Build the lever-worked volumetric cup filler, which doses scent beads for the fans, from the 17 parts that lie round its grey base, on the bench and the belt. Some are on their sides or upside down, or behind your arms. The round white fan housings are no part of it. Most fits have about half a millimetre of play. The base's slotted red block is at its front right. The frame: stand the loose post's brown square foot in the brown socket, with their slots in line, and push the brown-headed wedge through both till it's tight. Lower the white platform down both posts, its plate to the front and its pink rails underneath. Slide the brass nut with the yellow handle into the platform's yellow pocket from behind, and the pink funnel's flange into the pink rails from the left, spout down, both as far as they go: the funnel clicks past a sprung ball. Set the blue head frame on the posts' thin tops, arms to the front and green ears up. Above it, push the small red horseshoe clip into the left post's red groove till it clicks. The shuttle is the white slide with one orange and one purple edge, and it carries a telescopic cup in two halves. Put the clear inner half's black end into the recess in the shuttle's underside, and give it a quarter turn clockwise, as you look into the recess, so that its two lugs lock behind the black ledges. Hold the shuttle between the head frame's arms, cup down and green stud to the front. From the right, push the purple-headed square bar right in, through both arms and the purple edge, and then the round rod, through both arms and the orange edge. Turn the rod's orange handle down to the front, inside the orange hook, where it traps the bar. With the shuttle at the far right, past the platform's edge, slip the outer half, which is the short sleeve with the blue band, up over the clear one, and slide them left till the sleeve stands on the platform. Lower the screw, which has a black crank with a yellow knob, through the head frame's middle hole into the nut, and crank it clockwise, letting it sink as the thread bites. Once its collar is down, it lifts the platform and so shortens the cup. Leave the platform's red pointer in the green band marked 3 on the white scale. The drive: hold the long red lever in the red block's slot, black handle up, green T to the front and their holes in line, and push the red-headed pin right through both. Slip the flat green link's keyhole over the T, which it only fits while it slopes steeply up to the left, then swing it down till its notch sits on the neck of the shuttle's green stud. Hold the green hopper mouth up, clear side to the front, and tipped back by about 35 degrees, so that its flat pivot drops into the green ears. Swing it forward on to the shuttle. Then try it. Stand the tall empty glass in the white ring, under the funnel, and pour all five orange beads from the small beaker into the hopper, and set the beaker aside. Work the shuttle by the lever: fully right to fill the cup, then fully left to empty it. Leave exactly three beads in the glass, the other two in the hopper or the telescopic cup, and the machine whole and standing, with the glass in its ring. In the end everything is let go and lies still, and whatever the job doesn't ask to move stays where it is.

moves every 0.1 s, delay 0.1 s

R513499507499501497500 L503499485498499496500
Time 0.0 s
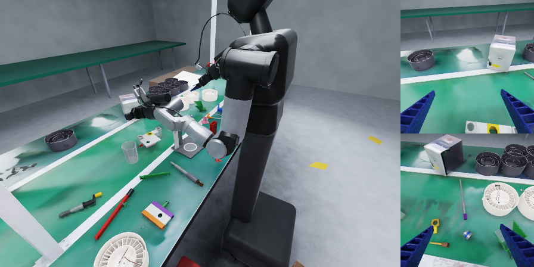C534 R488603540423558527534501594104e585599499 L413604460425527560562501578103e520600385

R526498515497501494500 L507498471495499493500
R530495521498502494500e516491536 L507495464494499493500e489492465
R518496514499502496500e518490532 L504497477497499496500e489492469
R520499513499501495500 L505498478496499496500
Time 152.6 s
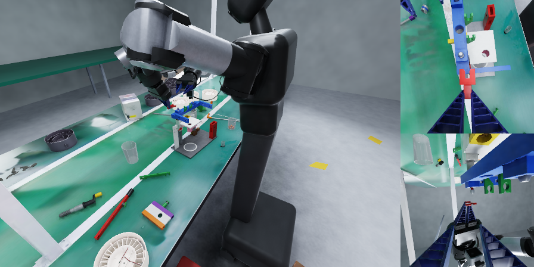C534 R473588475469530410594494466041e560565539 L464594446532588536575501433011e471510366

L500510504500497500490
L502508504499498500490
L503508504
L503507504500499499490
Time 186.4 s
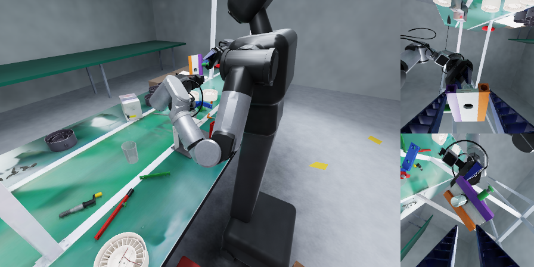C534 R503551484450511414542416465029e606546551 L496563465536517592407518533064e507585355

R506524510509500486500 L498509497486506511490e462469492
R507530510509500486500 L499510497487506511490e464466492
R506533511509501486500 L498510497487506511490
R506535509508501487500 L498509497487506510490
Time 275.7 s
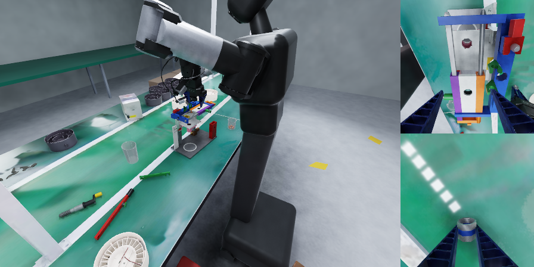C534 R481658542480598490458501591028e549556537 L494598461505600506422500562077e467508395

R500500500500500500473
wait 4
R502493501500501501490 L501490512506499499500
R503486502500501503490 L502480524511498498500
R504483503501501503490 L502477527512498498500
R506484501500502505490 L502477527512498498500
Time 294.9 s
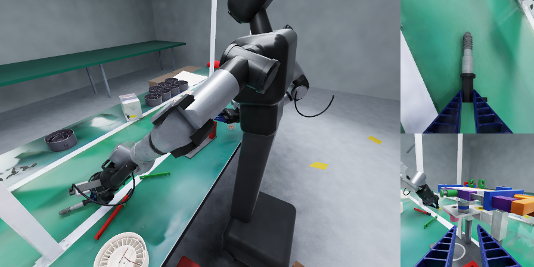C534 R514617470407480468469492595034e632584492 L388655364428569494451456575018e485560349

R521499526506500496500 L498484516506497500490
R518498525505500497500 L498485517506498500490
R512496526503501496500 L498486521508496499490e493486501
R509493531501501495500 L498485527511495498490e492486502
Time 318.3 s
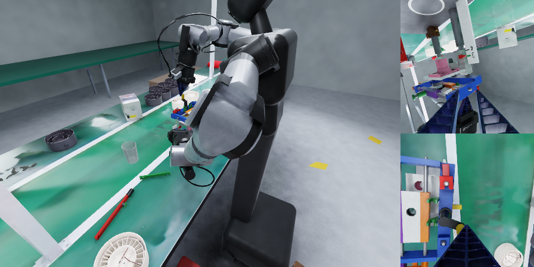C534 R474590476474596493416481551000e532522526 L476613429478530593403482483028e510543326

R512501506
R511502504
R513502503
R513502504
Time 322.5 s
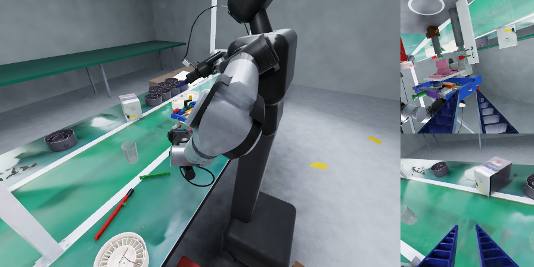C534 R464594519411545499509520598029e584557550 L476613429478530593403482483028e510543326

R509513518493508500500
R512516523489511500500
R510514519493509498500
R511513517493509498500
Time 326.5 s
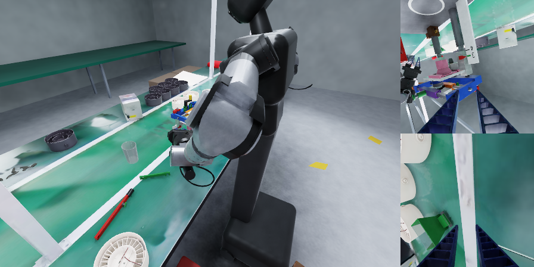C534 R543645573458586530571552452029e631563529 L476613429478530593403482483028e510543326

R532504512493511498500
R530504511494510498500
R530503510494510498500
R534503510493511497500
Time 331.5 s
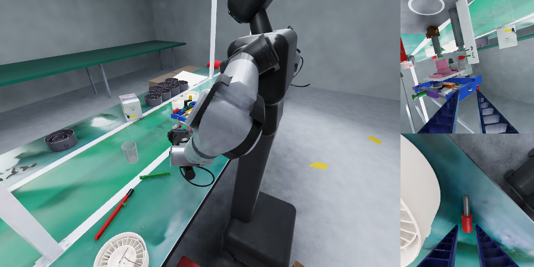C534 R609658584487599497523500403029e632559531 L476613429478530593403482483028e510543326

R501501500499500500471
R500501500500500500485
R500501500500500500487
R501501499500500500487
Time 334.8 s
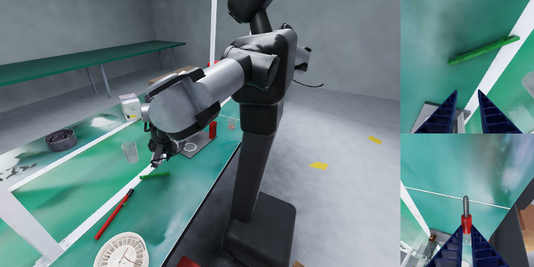C534 R576635541464589471589523461014e643556520 L457643405490599511401488512033e486542340

R488496482500491506490 L489504488490502500500
R483495475501487509490 L486507480485504500500
R488497481500491506490e498510495 L488504488490503501500
R487497481500491506490e497511495 L488502487490502500500
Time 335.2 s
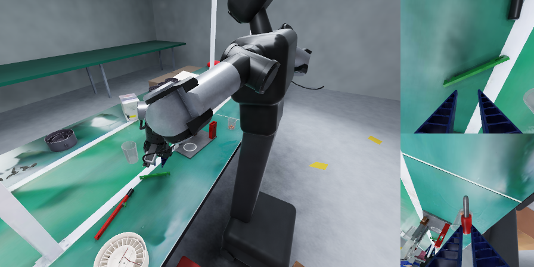C534 R570633531460584464591533476014e643559517 L452646398489599493402491519033e482548346

R482495475501487510490 L482503479485503500500
R488496481500491507490 L486502487490502501500
R489496481500491507490 L486500487490502501500
R484495474501487510490 L480499479484503501500e484499521
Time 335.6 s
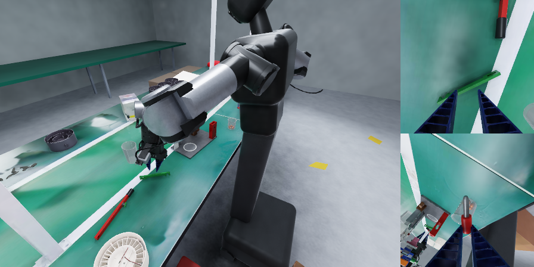C534 R565632524457581460590542489014e642562516 L446646392488597478403494524033e479551351

R488497481500491506490 L485499487490501501500e486493517
R489497481500491507490 L484498487490501502500
R485496474501488511490 L478498480484502502500
R482495468501487513490 L474499479482502502500
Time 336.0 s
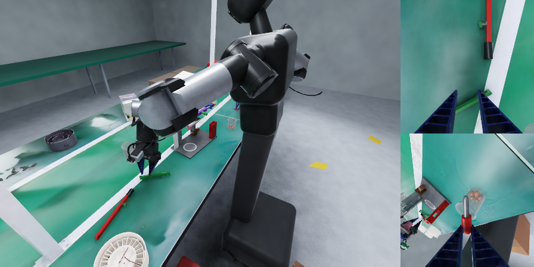C534 R560631515454576453584553503014e641565514 L439646385486591460404497527033e474551358

R483495469501486513490 L473500479483501503500e485500532
R484495469501486513490 L475502480485500503500e488500531
R484496470501487514490e493517489 L476504481486500503500
R485498470501488514490e492518487 L480508482488500502500
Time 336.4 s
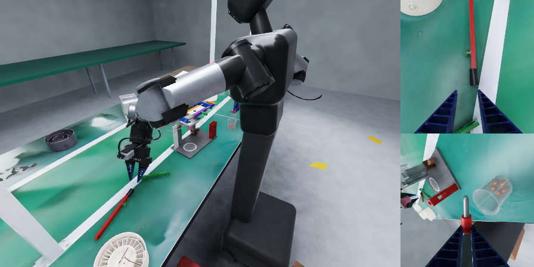C534 R553629502450567445570569520014e639570511 L429647377482578441404500530033e470553370

R485499470501488514490 L484511482491500502500
R491499482501493508490 L491506489495500502500e496498515
R493501485501494507490 L498501496e494490510
R492503483501492509490 L496497499
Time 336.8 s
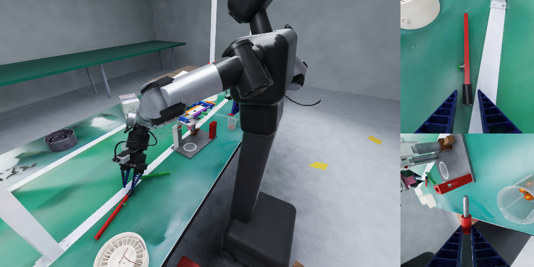C534 R548629492448560439554579531014e637575506 L424650372480571433404501530033e469556378

R492502482500493508490 L499499498
R495502491500497504490
R496502493500497504490 Le496492505
R496503492501496505490 Le496490507
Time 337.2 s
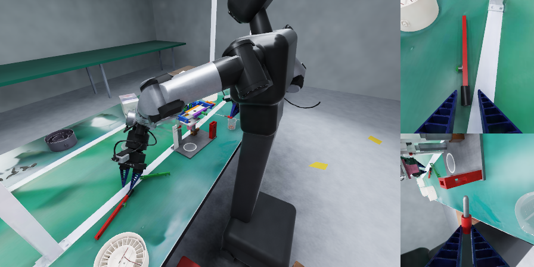C534 R545629486447555435543583535014e635578504 L424650372480571433404501530033e468555379

R496503491501497504490 L497498499
R497503493500498504490
R497502494500498503490
R498502495500498502490
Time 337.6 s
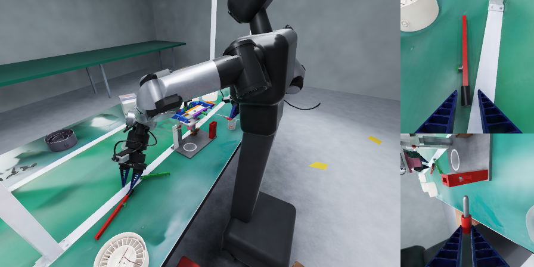C534 R544631483446552433536585537014e634579503 L424650372479571432405501530033e467552381

R497502495500497503490 Le497492507
R497502495500498503490 Le496491508
R498501496500498502490 L498498499
hold
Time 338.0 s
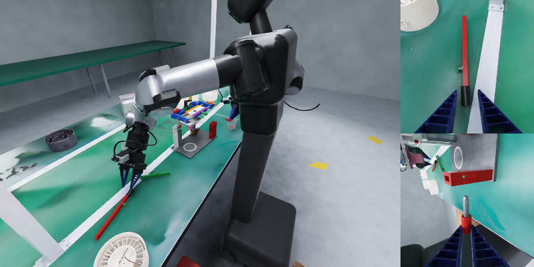C534 R543631481446550432531587539014e633580502 L424650371480571433405501530033e466550382

hold
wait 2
L499507495
L498512490
L500513487
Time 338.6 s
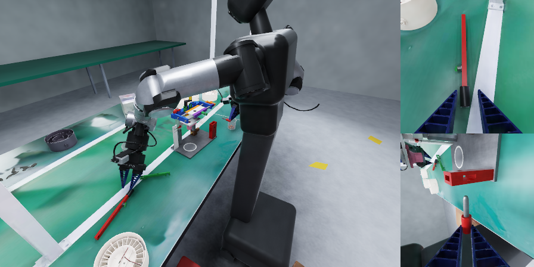C534 R543631481447550431531587539014e633581503 L423651371479571433405500530033e466551382

L500507492
L500506494
L499506494
L499506493
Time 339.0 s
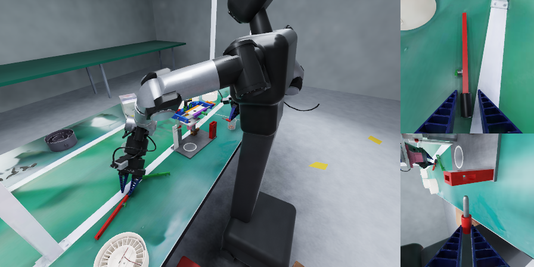C534 R543631481447550431531587539014e633581503 L423655367480571433405501530033e467553382

L498506493
L499506493
L500504495
L500503496
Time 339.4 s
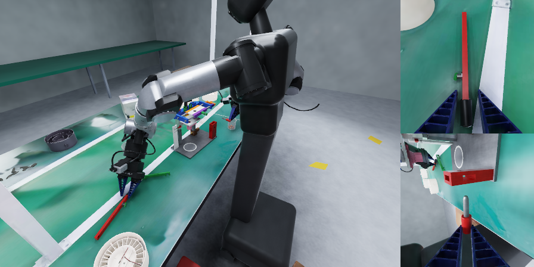C534 R543631481447550431531587539014e633581503 L422657366480571433404501530033e467555382

L499504496
L500503496500500500467
L501501497500500500467
L501500498499500500482
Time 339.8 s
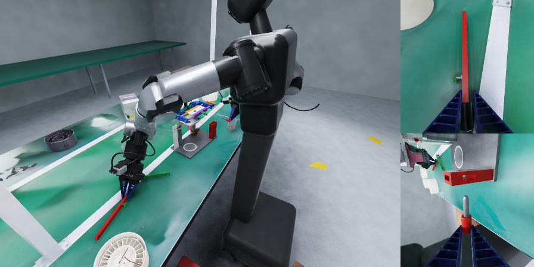C534 R543631481447550431531587539014e633581503 L422658365479571433405500530014e468555382

L500501498499500500492
L500501498500500500492
L501501499500500500492
hold
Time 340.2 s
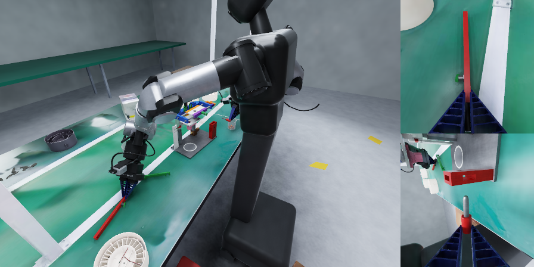C534 R543631481447550431531587539014e633580503 L422658365479571433404500530009e468555382

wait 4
R504483506 L505488502501500497492
R508465513 L509475506502500496492
R508458517 L509466513505500495492
R508459516 L515467519507500492492
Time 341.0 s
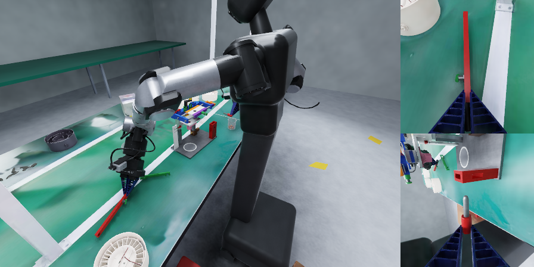C534 R545622484447549431531587538014e635577505 L425651366483573434404504529009e467549378

R509459516 L520466524508501490492
R509459516 L524467528509501489492
R509460516 L527469531511501488492
R509460516 L529471533512502487492e500469495
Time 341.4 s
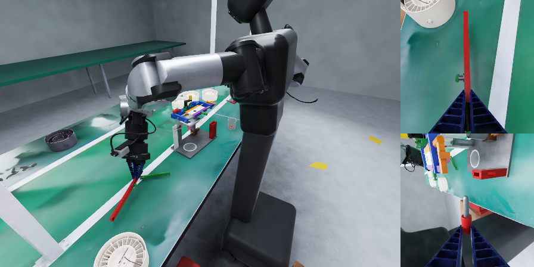C534 R549604490447549431531587538014e639570511 L436638375496582444406516531009e466538372

R505477510 L525476530510502488492e499473500
R501495503 L519481525508502491492
L520483523508501492492
L511489514505501495492
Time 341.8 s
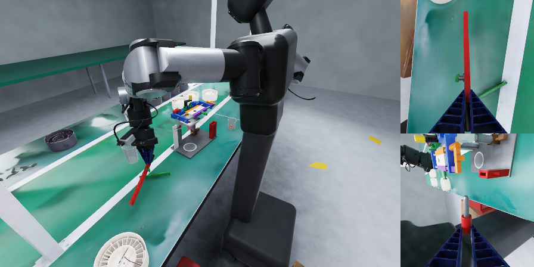C534 R550596494447550431531587539014e640567514 L447630387510589456411528536009e466529370

L512490514504501495492
L520488520506501493492e500488502
L522485525508501492492e501486502
L512490514505501496492
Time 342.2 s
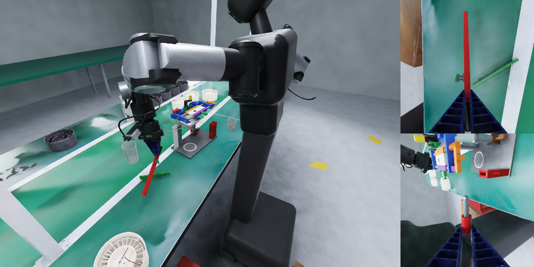C534 R550597494447550431531587539014e640567513 L457624396521591464415535540009e466526370

L513491513505501496492
L521489520506500493492
L523487524507500492492
Re503495501 L514491515505501495492
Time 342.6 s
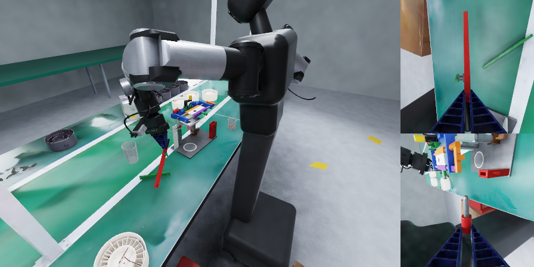C534 R550596494447550431531587539014e640566513 L464621402528591470418539542009e467524370

Re503495502 L515491514504500496492
L522489519505499494492e500492503
L525488522506500493492e500492504
L515492513504501496492
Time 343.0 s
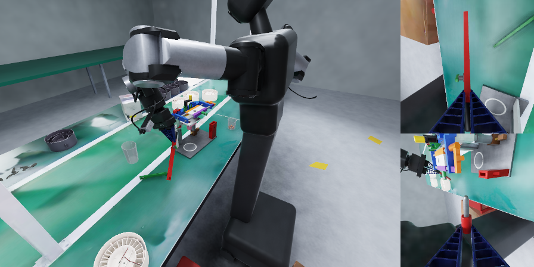C534 R550597494447550432531587539014e641565514 L474617410538590478422544545009e467522370

L516492514504500496492
L523490519505498494492
L526488521505498493492
L517492514503499496492
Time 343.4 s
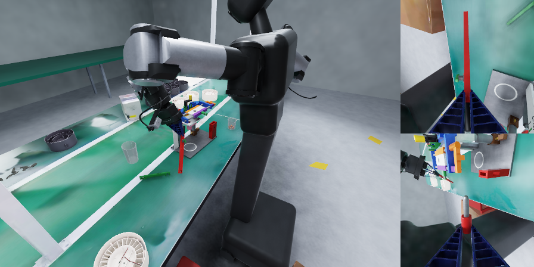C534 R550597494447550432531587539014e641565514 L482614416544588483425547546009e467521371

L517493514503499496492
L524490518504498494492
L528488520504498493492
L518492513503499496492
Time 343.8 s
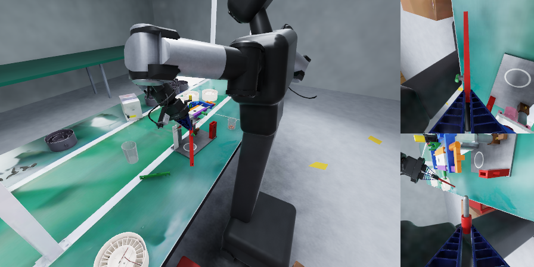C534 R550597494447550431531587539014e641565514 L491610422552585488428551547009e467522371

L516492514503498496492
L522489519504496495492
L526488521504497495492
L517492513503499496492
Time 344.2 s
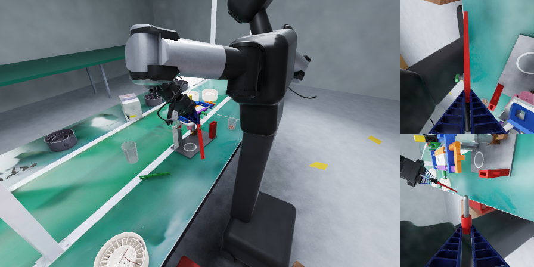C534 R550596494447550431531587539014e641565514 L502606430559581495430554546009e466522372

L515490515504498497492
L520487521505496496492e500495503
L523485524506497496492
L513491514503498498492
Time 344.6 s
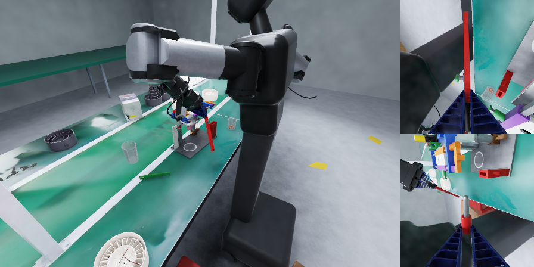C534 R550596494447550431531587539014e641565514 L509602437563577502431555547009e466521373

L511489516505498499492
L514484525508497499492
L516482527509497499492
L513483527510497501492
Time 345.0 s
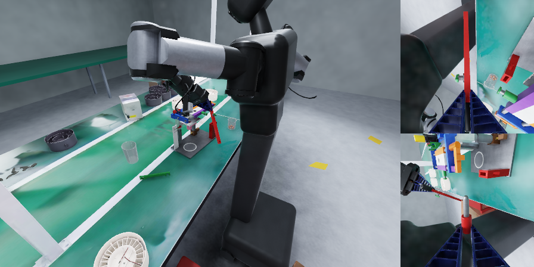C534 R550596494447550431531587539014e641565514 L515597445565575511430553548009e466520374

L511482529512498502492
L508484525510499502492
L505484525512499504492
L504482530515499506492
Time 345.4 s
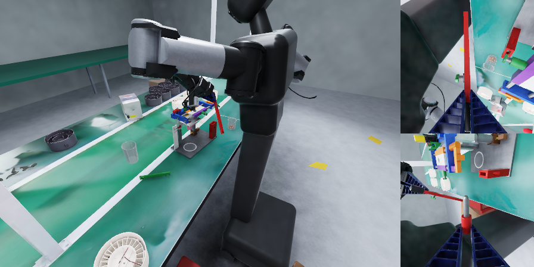C534 R550596494447550431531587539014e641565514 L520590456563574524428544554009e466519375

L502488519510499505492
L501491517510500506492
L499490523514500508492
L500492516509500506492
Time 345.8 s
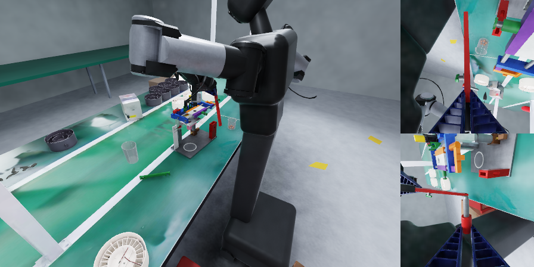C534 R550596494447550431531587539014e641565514 L520586466556573538424527559009e467517375

L499497513508500506492
L498499517511500508492e499502500
L500499510507500505492
L501501507505501504492
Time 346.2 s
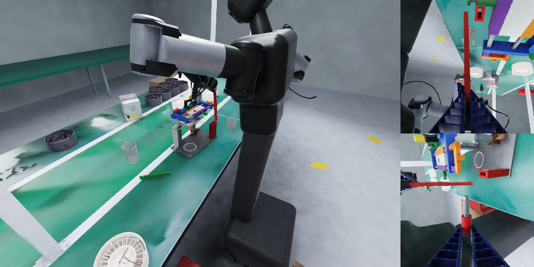C534 R550596494447550431531587539014e641565514 L520584472549573548422512562009e467517375

L499505509506500505492
L500505508505500504492
L500505504503501502492
L499504503
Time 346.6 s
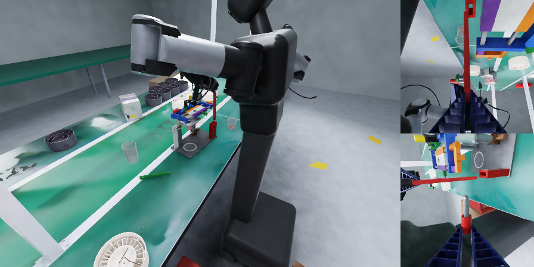C534 R550596494447550431531587539014e641565514 L520586475545572553422503563009e466517376

L499505503502500501492
L498505503
L500506501501500501492
L499504502
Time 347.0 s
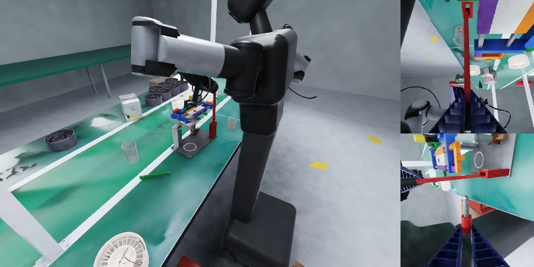C534 R550596494447550431531587539014e641565514 L520589476545571554422501563009e466518377

hold
hold
L499500502
L499500502
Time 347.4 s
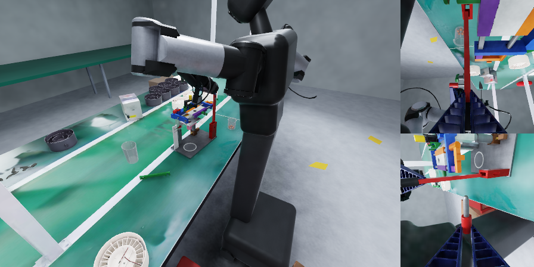C534 R550596494447550431531587539014e641565514 L520589476545571554423501563009e466518377

L499499501
L498499501
L498499501
hold
hold
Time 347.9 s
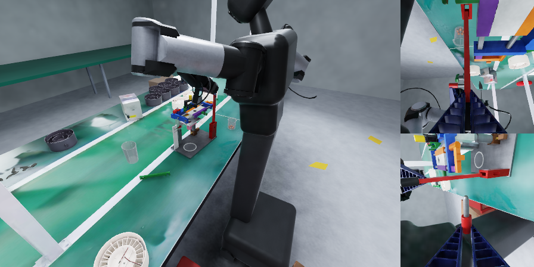C534 R550596494447550431531587539014e641565514 L520589476545571554423500563009e466518377

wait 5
L500503499
L500506499
L501506499
L501506499
L501506500
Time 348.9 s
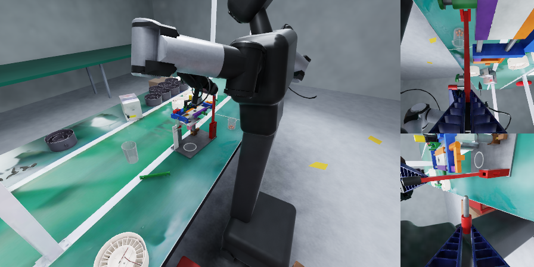C534 R550596494447550431531587539014e641565514 L520591476544571554422500563009e465519378

L501507500
L501506500
L501507499
L500500500
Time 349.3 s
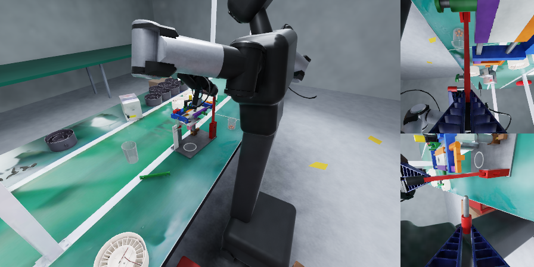C534 R550596494447550431531587539014e641565514 L520592477544570555422499563009e465520378

L500500500500500500492
hold
hold
hold
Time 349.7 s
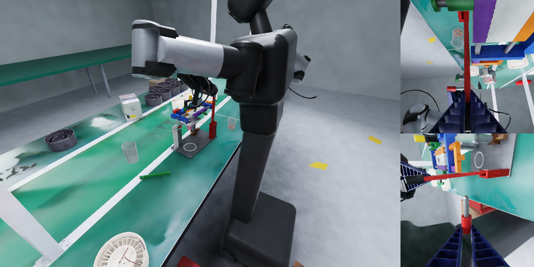C534 R550596494447550431531587539014e641565514 L519592477544571555422499563009e465520378

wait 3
L500498499
L500496499
L500496500
L500498501
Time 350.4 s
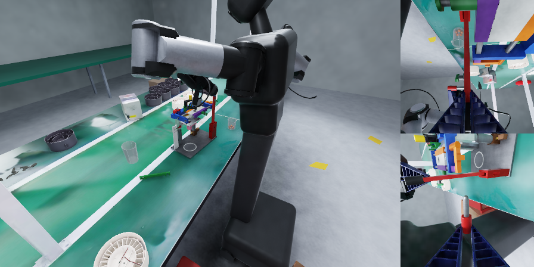C534 R550596494447550431531587539014e641565514 L520592476544571555422500563009e465519378

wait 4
L501499499500499500492
L501500497500499499492
L501501497
hold
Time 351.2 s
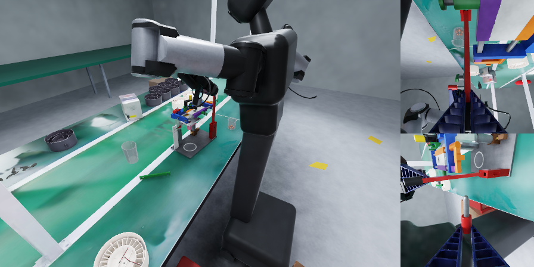C534 R550596494447550431531587539014e641565514 L520591476544570556422500563009e466519377

hold
hold
L500502500
L500504500
L500505500
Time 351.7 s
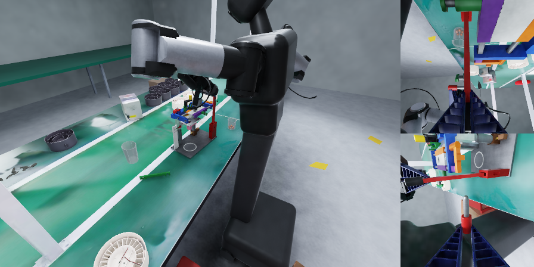C534 R550596494447550431531587539014e641565514 L520592476544570556422500562009e465520377

L500506500
L500507500
L500507500
L500505500
